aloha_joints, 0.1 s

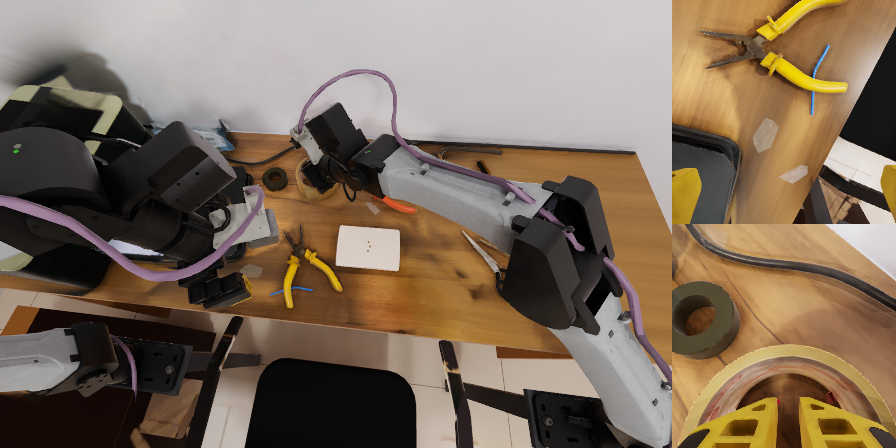R joints 51 149 127 -24 0 0, 421 114 47, 44 54 -71, 78 -63 0, 11. L joints -49 79 67 -65 4 16, 174 182 152, 10 -23 -97, -91 -42 1, 94. Camera 54 -3 552, 42 9 -90, 11 -99 -5
[-0.847, 1.382, 1.175, -1.127, 0.078, 0.271, 1.00, 0.884, 2.599, 2.225, -0.417, 0.000, -0.005, 0.11]

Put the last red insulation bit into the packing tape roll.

[-0.847, 1.382, 1.175, -1.127, 0.078, 0.271, 1.00, 0.880, 2.520, 2.214, -0.421, -0.006, -0.002, 0.11]
